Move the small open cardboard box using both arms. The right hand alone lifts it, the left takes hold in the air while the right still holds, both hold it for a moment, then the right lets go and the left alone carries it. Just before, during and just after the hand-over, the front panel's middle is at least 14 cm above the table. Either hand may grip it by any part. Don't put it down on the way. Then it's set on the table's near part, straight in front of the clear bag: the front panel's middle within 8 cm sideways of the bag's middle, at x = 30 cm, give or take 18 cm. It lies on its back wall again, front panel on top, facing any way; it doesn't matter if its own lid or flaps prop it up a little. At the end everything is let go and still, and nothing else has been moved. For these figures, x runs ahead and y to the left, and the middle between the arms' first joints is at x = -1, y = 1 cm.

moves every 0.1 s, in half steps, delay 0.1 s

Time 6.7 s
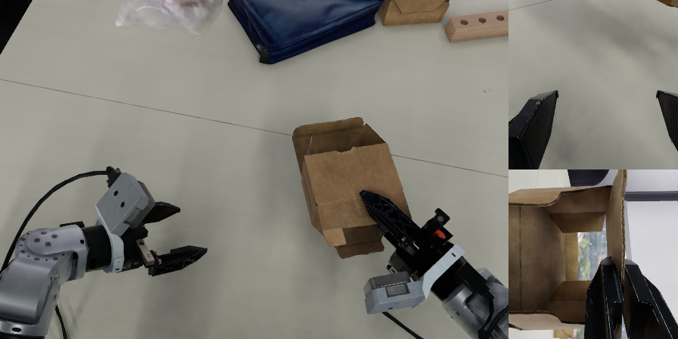C563 R529631309432503574498400502001e582599251 L481649309582547532548474416069e438630251

R460470436501430504499 L531418527518554500490
R469468440501434504499 L533426525516554500486
R471470441499438504499 L536434522517554502490
R479472454499452504499 L546456512517552502494
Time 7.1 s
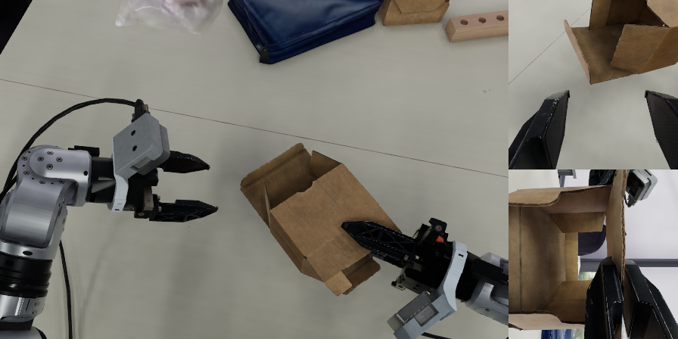C563 R522627298408502539498400500001e581597252 L489632315590542509515487402052e441622267

R486478466501464504499 L556476501517550504500
R494484485501482504499 L553496491511540504500e534478539
R498488499501494504499 L543502492511530504500e523478525
R499488504 L524504490504518501500
